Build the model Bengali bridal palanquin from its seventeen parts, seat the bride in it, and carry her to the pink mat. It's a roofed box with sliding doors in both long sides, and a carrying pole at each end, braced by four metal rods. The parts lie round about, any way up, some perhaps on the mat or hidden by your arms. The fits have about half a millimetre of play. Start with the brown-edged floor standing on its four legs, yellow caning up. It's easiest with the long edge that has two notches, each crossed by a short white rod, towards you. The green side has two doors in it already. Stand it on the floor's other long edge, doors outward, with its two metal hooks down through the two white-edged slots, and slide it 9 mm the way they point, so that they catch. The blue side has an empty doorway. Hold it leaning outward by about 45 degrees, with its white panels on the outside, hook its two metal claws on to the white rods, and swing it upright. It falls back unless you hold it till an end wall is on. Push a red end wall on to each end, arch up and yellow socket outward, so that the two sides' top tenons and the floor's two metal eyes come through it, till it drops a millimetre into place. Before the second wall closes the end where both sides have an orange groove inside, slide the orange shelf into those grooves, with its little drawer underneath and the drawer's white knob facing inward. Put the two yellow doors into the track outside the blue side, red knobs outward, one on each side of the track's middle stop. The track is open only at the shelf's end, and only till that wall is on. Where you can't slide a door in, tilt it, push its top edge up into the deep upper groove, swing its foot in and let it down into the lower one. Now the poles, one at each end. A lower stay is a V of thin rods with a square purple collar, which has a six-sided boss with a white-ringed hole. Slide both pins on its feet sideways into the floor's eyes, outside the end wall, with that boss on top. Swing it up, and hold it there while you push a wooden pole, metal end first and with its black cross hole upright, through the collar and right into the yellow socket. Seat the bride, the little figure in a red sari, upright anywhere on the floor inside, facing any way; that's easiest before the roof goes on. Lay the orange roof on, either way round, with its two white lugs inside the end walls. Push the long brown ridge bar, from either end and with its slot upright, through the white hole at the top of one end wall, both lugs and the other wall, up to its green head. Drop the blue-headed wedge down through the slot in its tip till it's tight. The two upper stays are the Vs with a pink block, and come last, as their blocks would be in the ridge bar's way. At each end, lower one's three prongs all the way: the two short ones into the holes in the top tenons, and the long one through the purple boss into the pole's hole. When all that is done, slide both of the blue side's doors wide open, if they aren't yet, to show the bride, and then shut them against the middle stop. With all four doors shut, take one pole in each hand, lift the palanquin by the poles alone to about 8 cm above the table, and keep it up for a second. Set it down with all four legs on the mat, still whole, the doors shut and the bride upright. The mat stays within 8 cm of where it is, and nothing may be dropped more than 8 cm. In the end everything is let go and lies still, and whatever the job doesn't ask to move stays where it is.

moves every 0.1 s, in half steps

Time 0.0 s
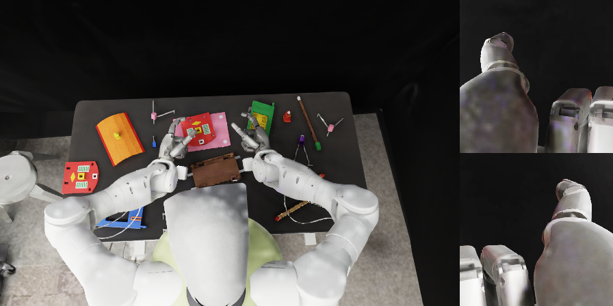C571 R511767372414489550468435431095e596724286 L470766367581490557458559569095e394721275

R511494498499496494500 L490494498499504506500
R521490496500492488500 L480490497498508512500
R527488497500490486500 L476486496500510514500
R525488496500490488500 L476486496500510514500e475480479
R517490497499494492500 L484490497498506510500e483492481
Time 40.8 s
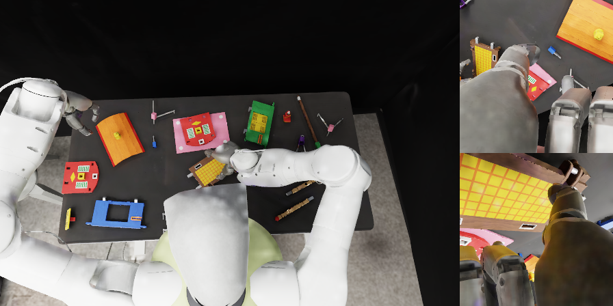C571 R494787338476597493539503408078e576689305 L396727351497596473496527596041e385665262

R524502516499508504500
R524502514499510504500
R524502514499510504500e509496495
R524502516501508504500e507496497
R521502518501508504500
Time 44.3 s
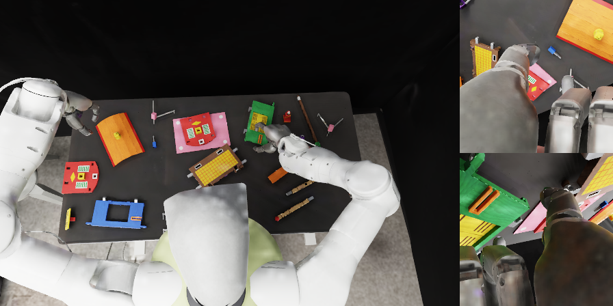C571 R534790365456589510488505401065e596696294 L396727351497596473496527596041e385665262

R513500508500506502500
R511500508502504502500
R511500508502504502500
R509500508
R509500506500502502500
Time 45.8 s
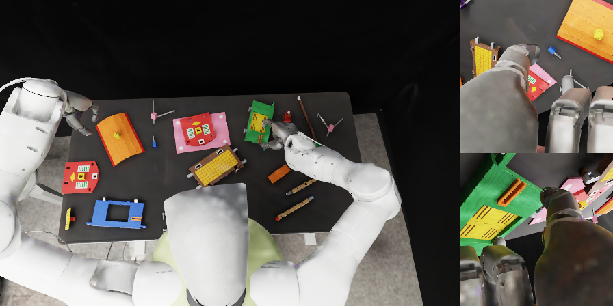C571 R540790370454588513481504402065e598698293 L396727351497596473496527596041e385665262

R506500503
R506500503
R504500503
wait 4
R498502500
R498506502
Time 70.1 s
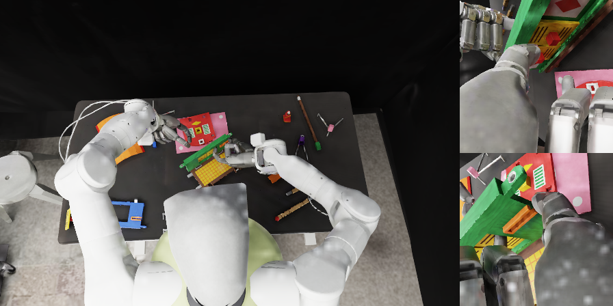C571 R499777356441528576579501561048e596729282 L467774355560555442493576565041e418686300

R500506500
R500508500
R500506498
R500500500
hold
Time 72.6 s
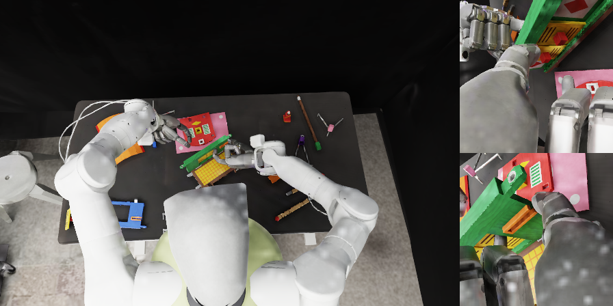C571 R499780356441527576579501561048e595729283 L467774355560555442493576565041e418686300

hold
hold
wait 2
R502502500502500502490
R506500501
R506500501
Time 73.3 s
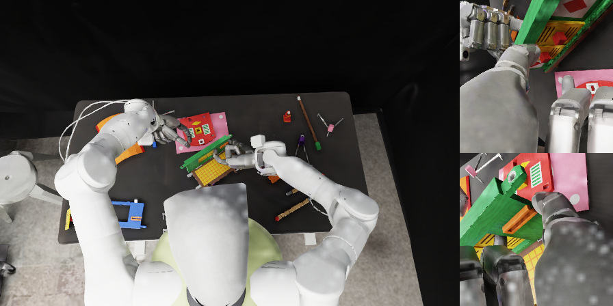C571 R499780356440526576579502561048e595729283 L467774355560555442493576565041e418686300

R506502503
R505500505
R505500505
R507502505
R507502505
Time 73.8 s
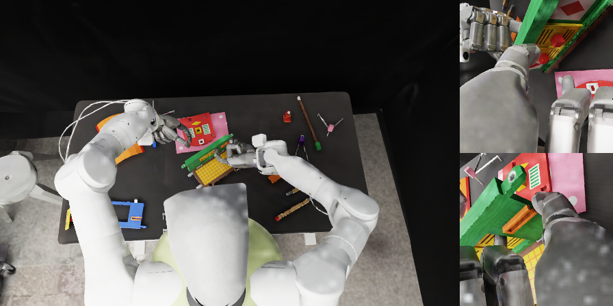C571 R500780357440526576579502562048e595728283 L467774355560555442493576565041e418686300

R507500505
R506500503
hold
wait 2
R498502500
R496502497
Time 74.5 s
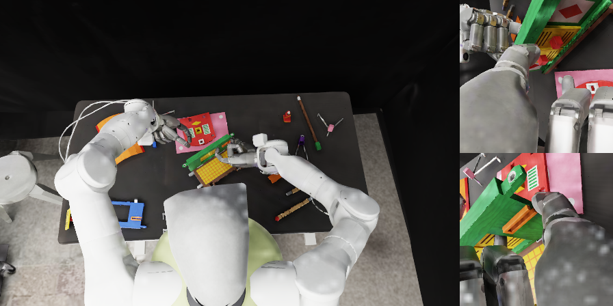C571 R501780358440526576579501561048e595728283 L467774355560555442493576565041e418686300

hold
hold
hold
hold
R500500500500500500514
R500502500500500500508
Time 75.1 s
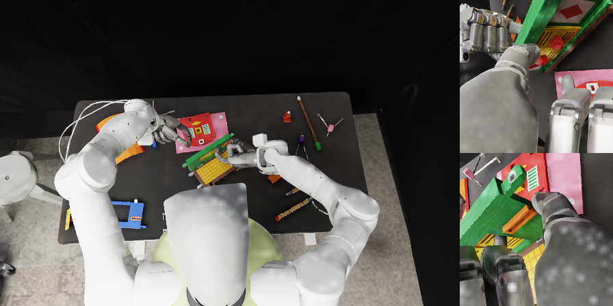C571 R501780358441526576579501561050e595728283 L467774355560555442493576565041e418686300

R500502500500500500508
hold
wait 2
R502500502
R504500503
R506500503
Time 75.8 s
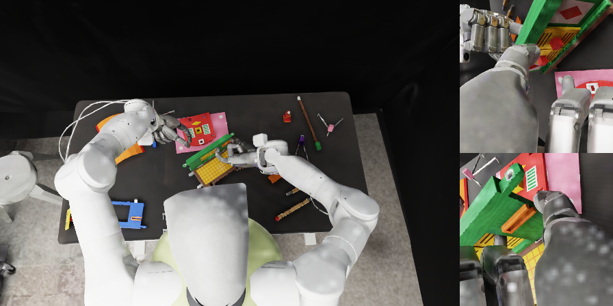C571 R501780358441526576579501561051e595728283 L467774355560555442493576565041e418686300

R508500503
R507500505
R507500505
R504500503
hold
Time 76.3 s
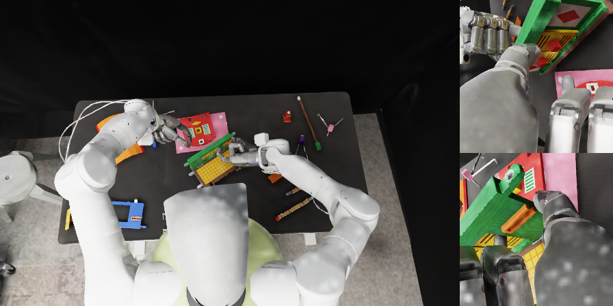C571 R503780359441526576579501561051e595728283 L467774355560555442493576565041e418686300

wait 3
R502500500500500500509
R502500500500500500509
R500500500500500500506
hold
hold
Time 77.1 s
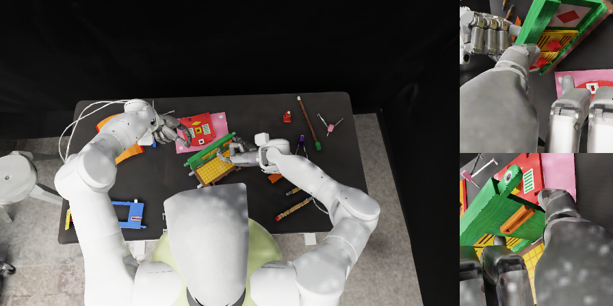C571 R503780359441526576579501561060e596728283 L467774355560555442493576565041e418686300

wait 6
R513482484
R526462468
R533476486500504500500
R532496506500506500500
R529500509498506500500
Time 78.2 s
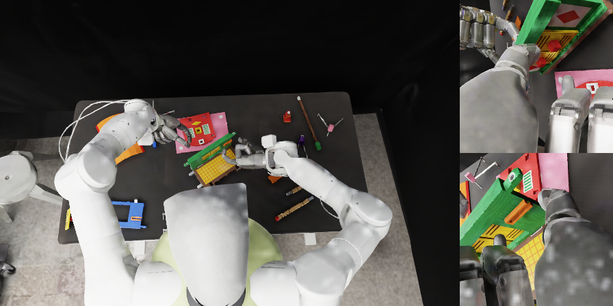C571 R509776356442526577580501560060e602725279 L467774355560555442493576565041e418686300

R527500509498508500500
R527500507500508500500
R523500506
R521502510498506500495
R522506514498508500495
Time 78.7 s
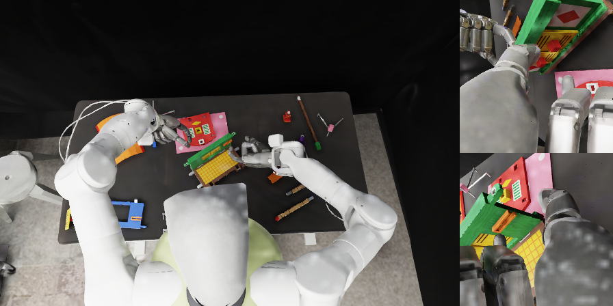C571 R515776358447527580584502555058e604723277 L467774355560555442493576565041e418686300

R524508516500508498500
R524508516500506498500e504490503
R524508516498506500500e503490505
R524506516498508500500
R524506514500508500500
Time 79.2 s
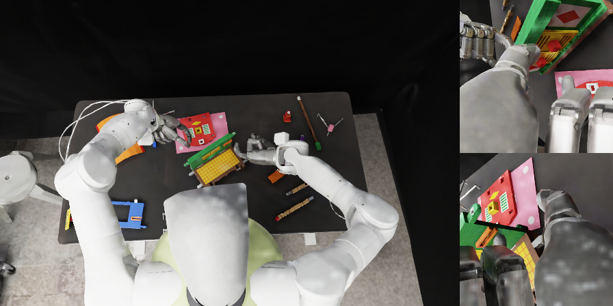C571 R521778362452528583587502549057e605722278 L467774355560555442493576565041e418686300

R518504511
R516506511500506500500
R520506514498508500500
R524508516498508500500
R524508516500506500500
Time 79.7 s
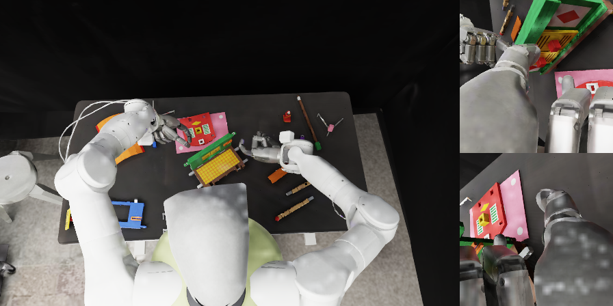C571 R527779366457529586590502544057e605722277 L467774355560555442493576565041e418686300

R524506514500506500500
R524506514498508498500
R524508516498508500500
R516506511
R514504511500504500492
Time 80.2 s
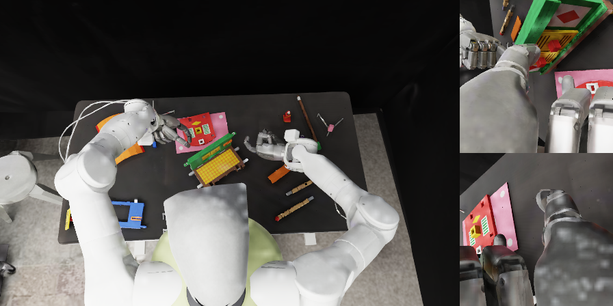C571 R532781369462530588592502539057e605722277 L467774355560555442493576565041e418686300

R520506514498506498492
R524506514498508500500
R522506514500508500500
R522508516500508500500
R524508516498508500500
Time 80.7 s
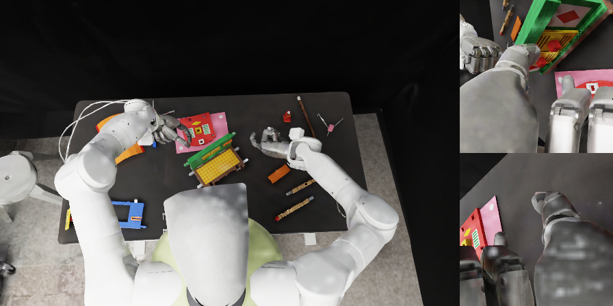C571 R538783373469531590594501533048e604723277 L467774355560555442493576565041e418686300

R524506516498508500500
R516504511
R514504511500504500500e497512495
R520506514500506500500e497514495
R522510512498508500500
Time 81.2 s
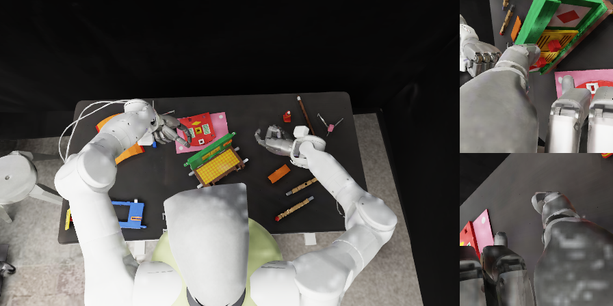C571 R543784376474532591596502527048e604724277 L467774355560555442493576565041e418686300

R522508514498506500500
R524506516500506498500
R522506516500508498500
R522506516500508500500
R516506511
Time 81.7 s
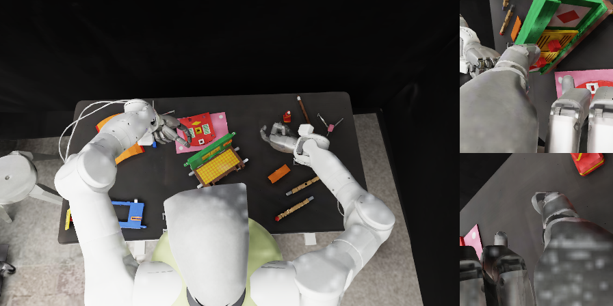C571 R549786380480532592598501521048e603725278 L467774355560555442493576565041e418686300

R517506509498504500492
R520506512498506500492
R522506516500508500500
R522506516500508500500
R522506516498508500500
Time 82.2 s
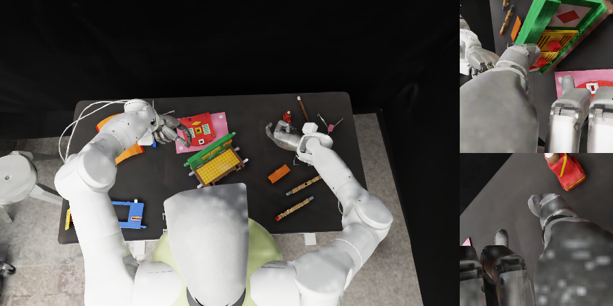C571 R555788384485533593599501515040e602726278 L467774355560555442493576565041e418686300

R522506514498506500500e492514499
R520506514500506500500e492514499
R515508509
R514504511500504500500
R514504511498506500500
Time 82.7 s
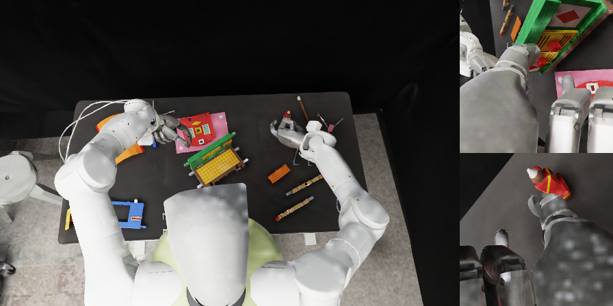C571 R559789387490534593599501511040e600728279 L467774355560555442493576565041e418686300

R513504508
R513504508500504500500
R511504508
R511502508500504500500
R509502506
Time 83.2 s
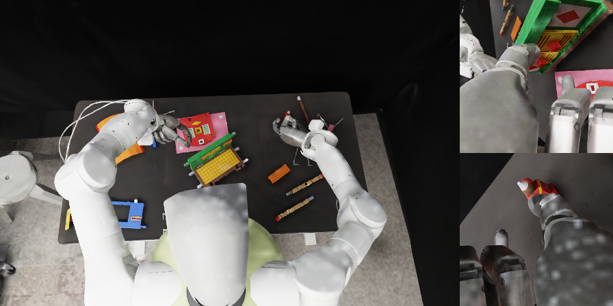C571 R563790389493534594600501507040e599728280 L467774355560555442493576565041e418686300

R509504506500504498500
R507502505
R507502505
R507502505500502500500
R505502505
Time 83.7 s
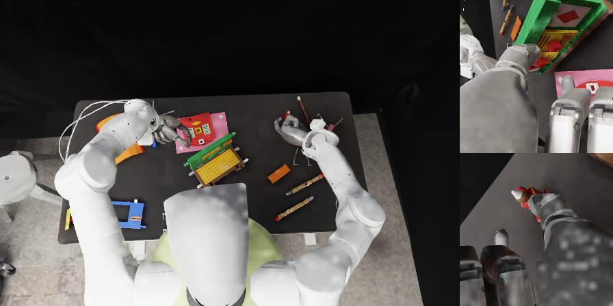C571 R564791390495534594600500505040e598728281 L467774355560555442493576565041e418686300

R505502505
R506502503498502500500e494510497
R506502503e497510495
R504502503
R506502503500502500500
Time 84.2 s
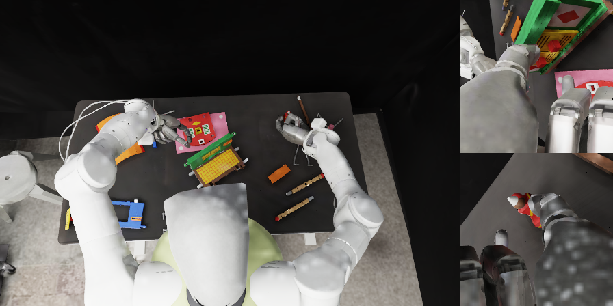C571 R566791391497535593600499504040e597730281 L467774355560555442493576565041e418686300

R506502503
R505502505
R505502505500502500500
R504502503
hold
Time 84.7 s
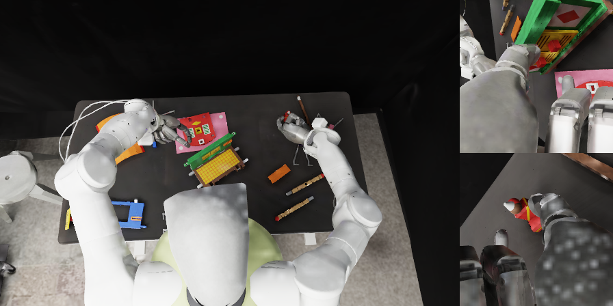C571 R567792392498535593600499503040e596730281 L467774355560555442493576565041e418686300

hold
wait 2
R500502502
R499504504
R499504504500502500500
R499506504
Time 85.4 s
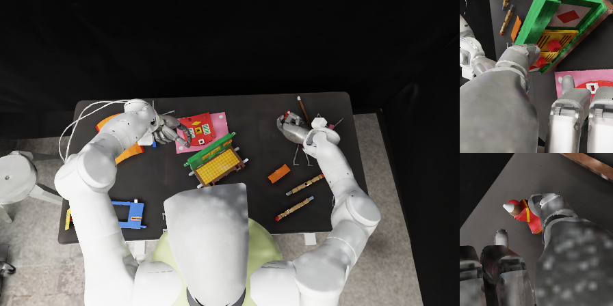C571 R567792393499535594600500502040e595730282 L467774355560555442493576565041e418686300

R501506504
R499504506
R497506506
R497506504
R500506502
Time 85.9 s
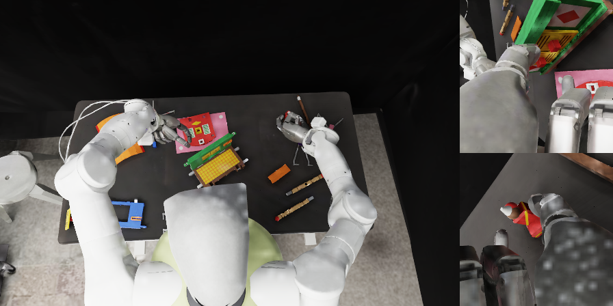C571 R567793394499535594600500501040e593731283 L467774355560555442493576565041e418686300

R499506504
R499506504500500502500
R499504504
R499506504
R497506506
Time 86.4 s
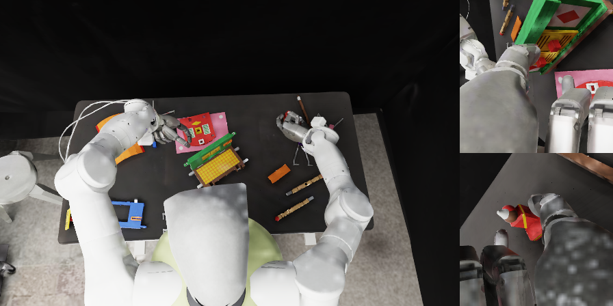C571 R567795395499535594600500501040e591731285 L467774355560555442493576565041e418686300

R497506506
R500504502
R500504502
R499506504
R497506504
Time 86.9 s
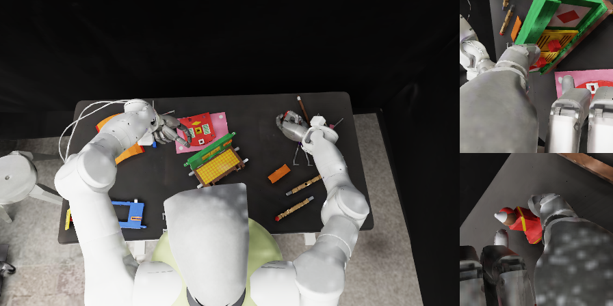C571 R567796397499535594600500501040e588731287 L467774355560555442493576565041e418686300

R499506504
R499504504
R497504504
R499506504
R499506504
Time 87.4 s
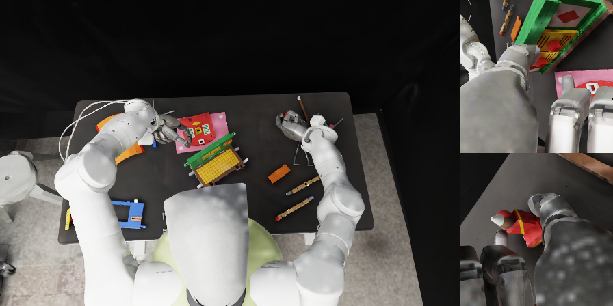C571 R567797398499535594600500501040e586732288 L467774355560555442493576565041e418686300

R497506504
R498504502
R498502500500502500461
R500500500500502500461
R502500500500500500482
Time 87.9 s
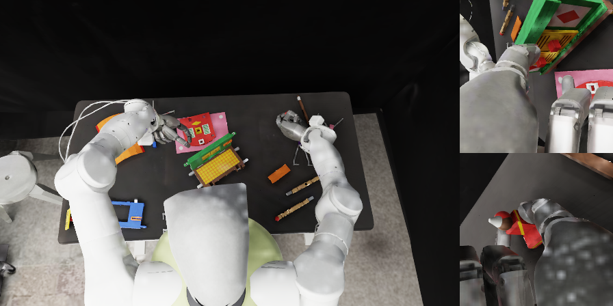C571 R567798398500535594600500500020e585732289 L467774355560555442493576565041e418686300

R502502500500500500482
R500502500500500500482
hold
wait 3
R498474498
R498448498
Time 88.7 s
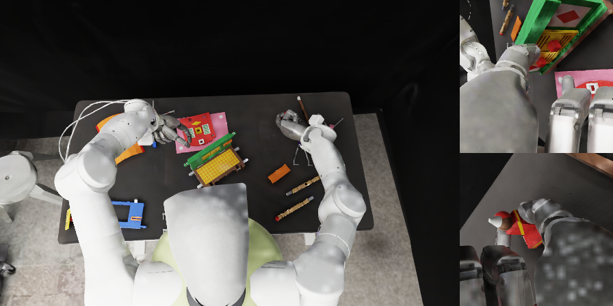C571 R566794398499535594600500501020e587731287 L467774355560555442493576565041e418686300

R497462493500498500490
R486488485
R479494482500496500490
R480494484500494500490
R482494485
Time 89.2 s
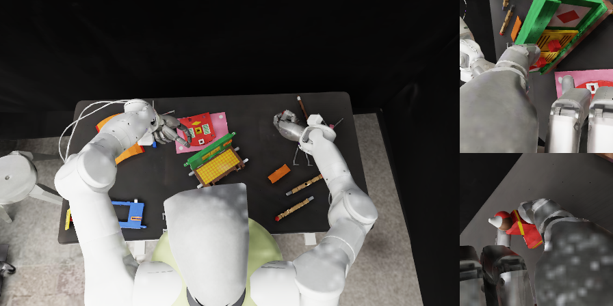C571 R562790395496535593600500504020e594730283 L467774355560555442493576565041e418686300

R481494482500496500490
R480494484500494500490
R488496490
R486498487500498502490
R482498485502496502490
